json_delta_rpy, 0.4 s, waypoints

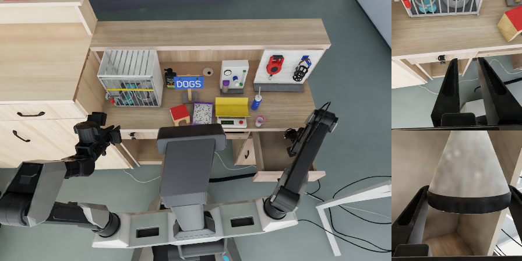R 264 -573 -56, 27 -45 -85, 6 -88 48, 74. L 315 266 265, 82 -18 -55, -19 -98 4, 20. Camera -109 -16 997, 46 -3 -89, -10 -100 -2

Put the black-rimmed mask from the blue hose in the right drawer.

{"right": {"position": {"x": -1.6, "y": 0.5, "z": -26.5}, "rotation": {"roll": 0.1, "pitch": 0.3, "yaw": 0.1}, "grip": 0.31}, "left": {"position": {"x": 0.0, "y": -0.1, "z": -0.1}, "rotation": {"roll": -0.1, "pitch": 0.0, "yaw": 0.0}}}
